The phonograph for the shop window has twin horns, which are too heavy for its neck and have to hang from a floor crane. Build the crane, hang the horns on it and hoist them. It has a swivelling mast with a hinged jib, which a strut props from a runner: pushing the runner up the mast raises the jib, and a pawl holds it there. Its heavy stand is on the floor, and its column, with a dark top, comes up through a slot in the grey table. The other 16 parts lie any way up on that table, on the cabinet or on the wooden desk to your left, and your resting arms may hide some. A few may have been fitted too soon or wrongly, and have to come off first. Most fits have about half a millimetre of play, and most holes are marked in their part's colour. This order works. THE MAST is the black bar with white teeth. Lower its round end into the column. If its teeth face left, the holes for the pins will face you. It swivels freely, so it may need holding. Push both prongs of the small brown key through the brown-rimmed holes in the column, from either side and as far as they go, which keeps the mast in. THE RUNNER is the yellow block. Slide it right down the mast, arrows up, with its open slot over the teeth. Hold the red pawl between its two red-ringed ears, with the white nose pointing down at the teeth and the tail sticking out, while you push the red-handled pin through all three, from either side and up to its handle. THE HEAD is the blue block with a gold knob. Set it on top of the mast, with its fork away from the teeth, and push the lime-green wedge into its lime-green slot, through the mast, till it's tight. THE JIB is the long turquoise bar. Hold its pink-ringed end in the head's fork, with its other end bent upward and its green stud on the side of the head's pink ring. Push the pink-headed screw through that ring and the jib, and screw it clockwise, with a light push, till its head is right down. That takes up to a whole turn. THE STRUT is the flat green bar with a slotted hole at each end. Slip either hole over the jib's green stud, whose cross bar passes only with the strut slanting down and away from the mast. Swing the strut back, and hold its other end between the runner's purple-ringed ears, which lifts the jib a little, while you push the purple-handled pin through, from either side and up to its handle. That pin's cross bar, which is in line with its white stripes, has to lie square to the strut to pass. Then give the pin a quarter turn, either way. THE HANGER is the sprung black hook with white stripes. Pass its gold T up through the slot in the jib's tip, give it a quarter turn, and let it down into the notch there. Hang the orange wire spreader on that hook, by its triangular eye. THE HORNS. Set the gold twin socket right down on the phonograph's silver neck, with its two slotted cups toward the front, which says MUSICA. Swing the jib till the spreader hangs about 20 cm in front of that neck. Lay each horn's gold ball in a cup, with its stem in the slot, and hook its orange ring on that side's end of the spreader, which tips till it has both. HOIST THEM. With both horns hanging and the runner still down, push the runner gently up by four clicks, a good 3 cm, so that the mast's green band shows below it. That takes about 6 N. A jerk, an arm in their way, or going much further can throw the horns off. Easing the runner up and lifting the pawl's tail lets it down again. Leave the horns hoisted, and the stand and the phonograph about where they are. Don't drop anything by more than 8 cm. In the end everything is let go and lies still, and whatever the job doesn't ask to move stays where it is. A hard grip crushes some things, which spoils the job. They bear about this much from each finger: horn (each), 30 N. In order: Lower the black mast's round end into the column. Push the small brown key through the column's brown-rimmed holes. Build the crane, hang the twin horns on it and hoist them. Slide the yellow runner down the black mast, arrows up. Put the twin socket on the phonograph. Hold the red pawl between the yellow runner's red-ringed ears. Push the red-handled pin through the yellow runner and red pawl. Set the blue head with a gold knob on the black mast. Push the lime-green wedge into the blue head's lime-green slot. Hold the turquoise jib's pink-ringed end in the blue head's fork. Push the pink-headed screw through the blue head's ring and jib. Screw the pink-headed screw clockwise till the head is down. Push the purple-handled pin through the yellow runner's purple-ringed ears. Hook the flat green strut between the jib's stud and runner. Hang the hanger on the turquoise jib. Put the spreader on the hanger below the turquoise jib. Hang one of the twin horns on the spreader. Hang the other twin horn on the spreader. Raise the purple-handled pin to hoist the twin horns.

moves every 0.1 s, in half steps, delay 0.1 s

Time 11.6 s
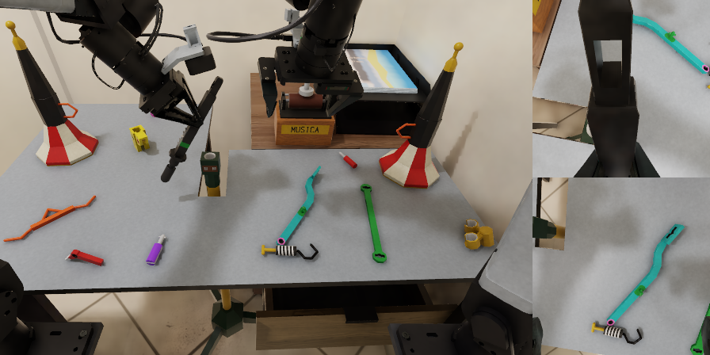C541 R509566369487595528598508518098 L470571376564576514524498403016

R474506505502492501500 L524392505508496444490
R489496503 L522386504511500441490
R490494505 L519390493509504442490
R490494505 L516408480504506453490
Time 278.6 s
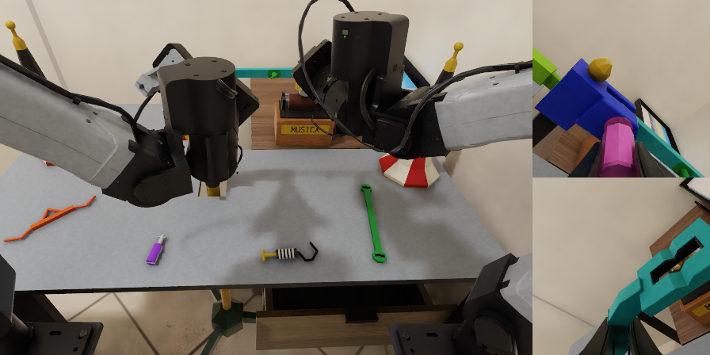C541 R517550383485512598569573502012 L481554373496501600578437503020

L496500505493498642500
L496498505494498655500
L497498503493498663500
L499498504494498667500
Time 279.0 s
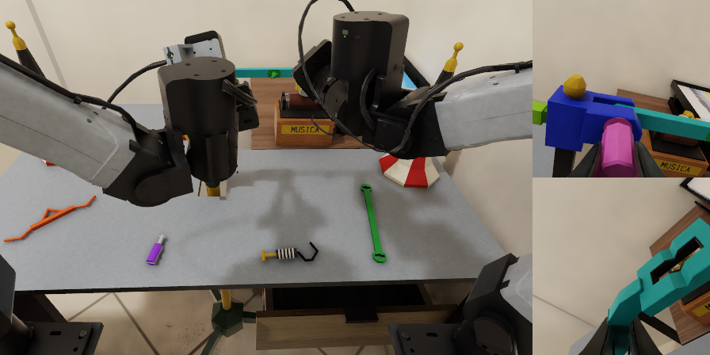C541 R517550383485512598568573502012 L481554373496501600600504504020

L499500504495500622500
L499500502496500576500
L499500502499500539514
L499500502499500523512
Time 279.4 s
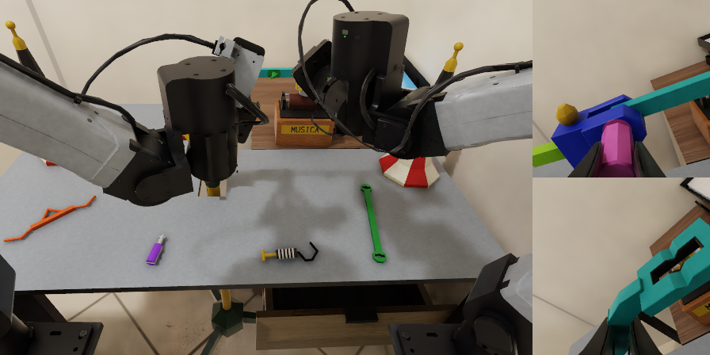C541 R517550383485512598569573502012 L481554373496500600591540503026

L499500502500500515506
L500500500500500508500
hold
hold
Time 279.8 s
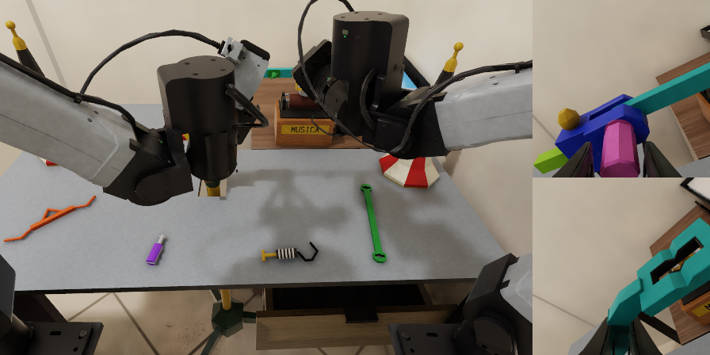C541 R517550383485512598569573502012 L480554373496500600589546504032

L502500501
L504500501
L504500501502502452500
L502498501503502405500
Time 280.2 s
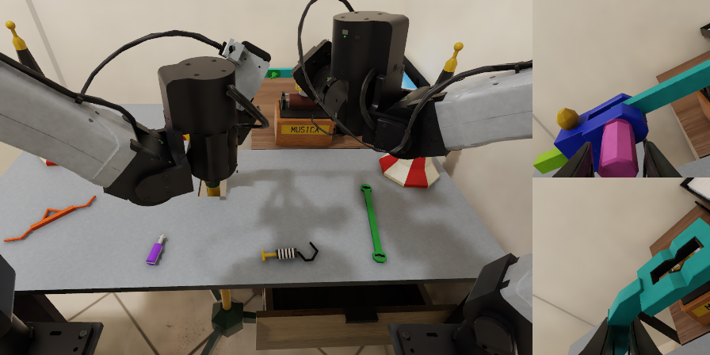C541 R517550383485512598569573502012 L481554373496501600590544504032

L502496501506502366500
L502496499506502347500
L502496501507502337500
L502496501506502333500
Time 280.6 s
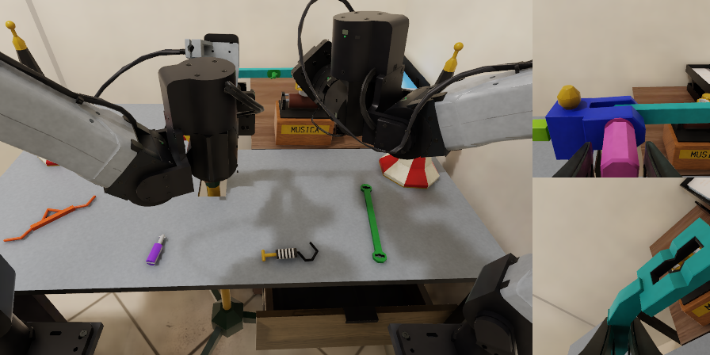C541 R517550383485512598569573502012 L480554373496501600598481504032

L502496501507502331500
L502494501507502329500
L502494501507502329500
L502494501507502329500
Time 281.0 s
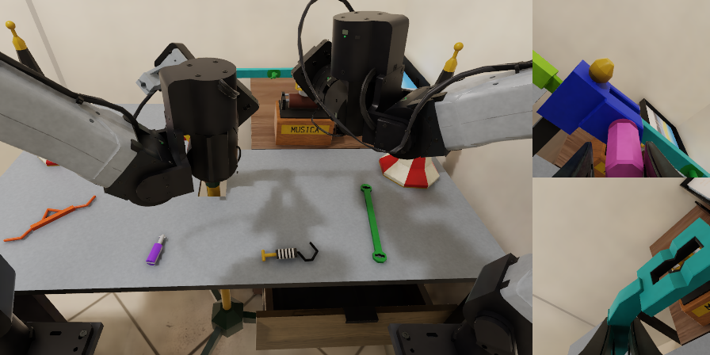C541 R517550383485512598569573502012 L480554373496501600546412503032

L502494499507502331500
L502494499507502331500
L502494501505502376500
L502492499504502422500
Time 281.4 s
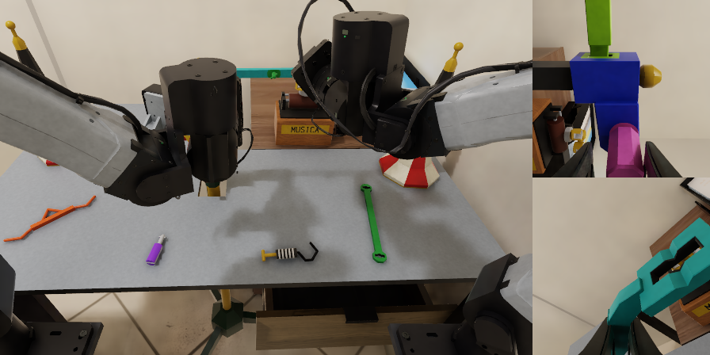C541 R517550383485512598569573502012 L480554373496501600483402500032

L502494499502502459500
L502494499501502475500
L502492499501502484500
L502494499501502490500
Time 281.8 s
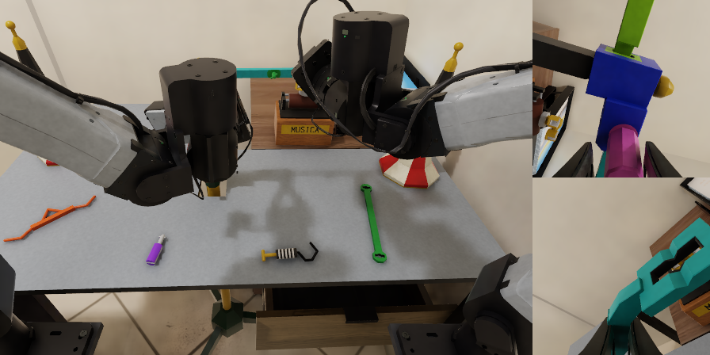C541 R517550383485512598569573502012 L480555373496501600468405500032

L502492501502502494500
L502492501
L500492500
L500492500
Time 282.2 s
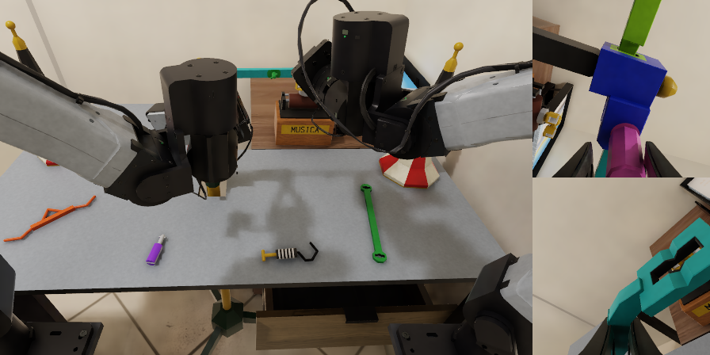C541 R517550383485512598569573502012 L481555373497501600466406500032

L498492499
L498494499
L498494499
L498496499
hold
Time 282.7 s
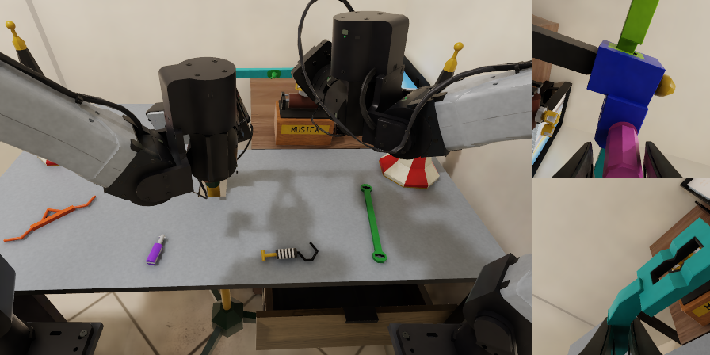C541 R517550383485512598569573502012 L481554373497501600465406500032

hold
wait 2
L499500504501498498500
L497500510
L498500506
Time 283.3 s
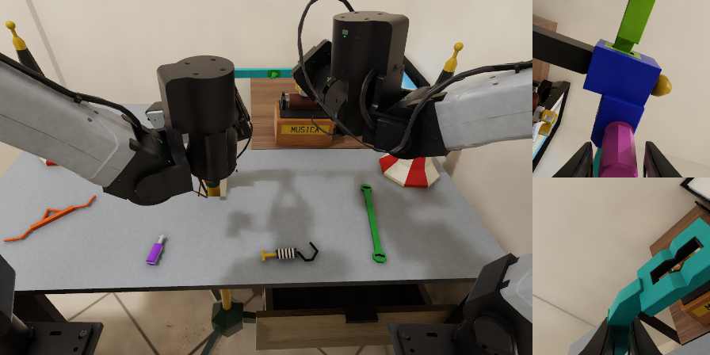C541 R517550383485512598569573502012 L480553374496500600464407499032

L501502502
L504502499
L504502499
L502504499
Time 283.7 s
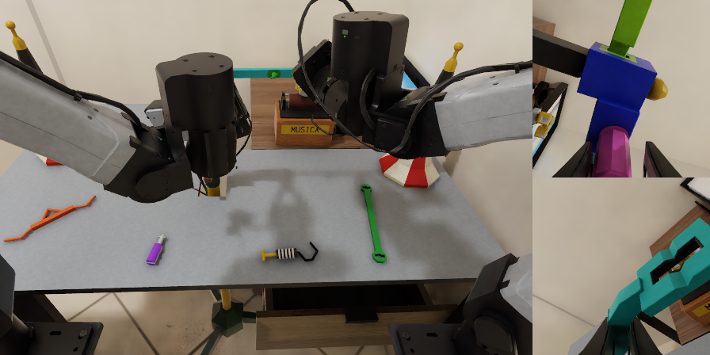C541 R517550383485512598569573502012 L480553374496500600464407498032

L502504499
L502504499
L502504499
L502504499
L502504499
L502504501
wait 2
L500504500
L500504500
L500504500501500498495
L500504500501500498495
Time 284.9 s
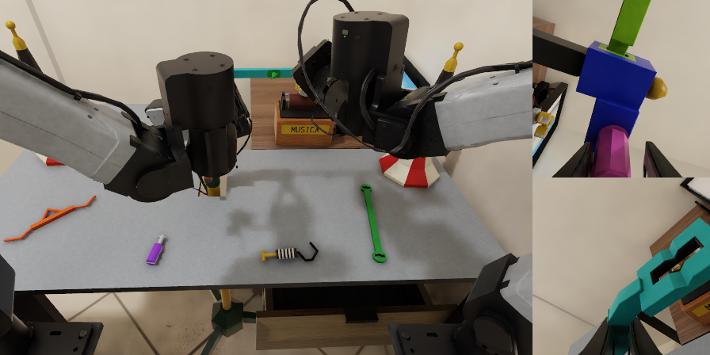C541 R517550383485512598569573502012 L480553374496500600464407499031

L500504500500500500495
L500504500500500500495
L500504500500500500495
L500502500501500498495
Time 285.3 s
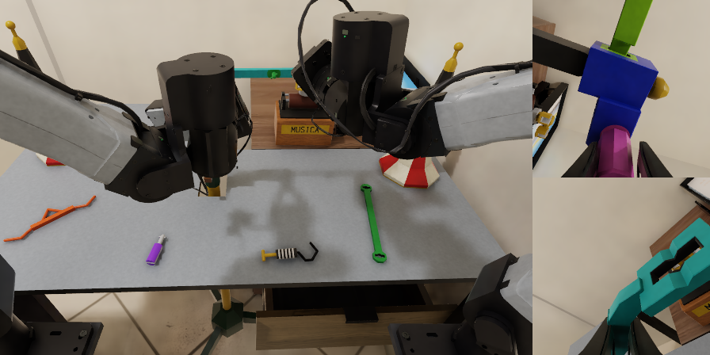C541 R517550383485512598569573502012 L480553374496500600464407499024

L500502500501500498495
L498500499500500500495
L498498499500500500495
L498500499500500500495
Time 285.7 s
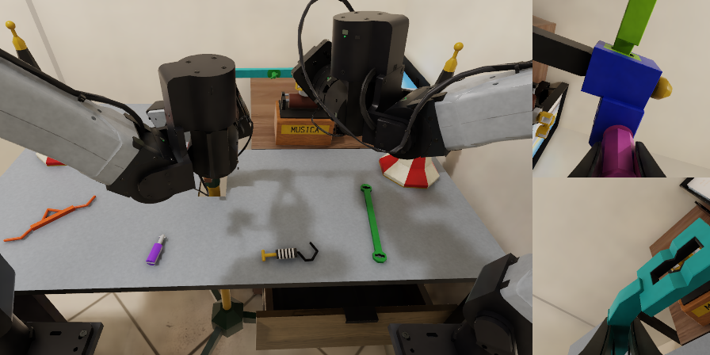C541 R517550383485512598569573502012 L481553374496500600464407499020

L498498499500500500495
L498498501500500500508
L497500503
L497498503497498545500
